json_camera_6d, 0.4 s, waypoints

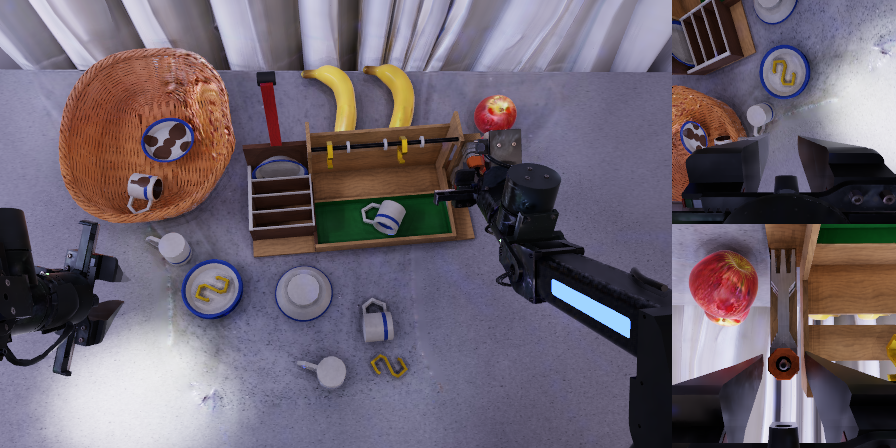R 223 -90 780, -9 -59 81, -100 7 -5, 34. L -277 86 628, 17 6 98, -19 98 -2, 28. Camera 804, 1 -40 -92
{"right": {"position": [0.223, -0.090, 0.780], "rotation": [0.028, 0.807, 0.590, -0.996, 0.073, -0.053], "gripper": 0.034}, "left": {"position": [-0.277, 0.086, 0.628], "rotation": [0.966, 0.184, -0.180, -0.191, 0.981, -0.023], "gripper": 0.028}}

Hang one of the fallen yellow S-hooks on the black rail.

{"right": {"position": [0.226, -0.067, 0.754], "rotation": [0.017, 0.809, 0.587, -0.996, 0.063, -0.057], "gripper": 0.035}, "left": {"position": [-0.228, 0.078, 0.680], "rotation": [0.989, -0.151, 0.011, 0.146, 0.932, -0.331], "gripper": 0.036}}
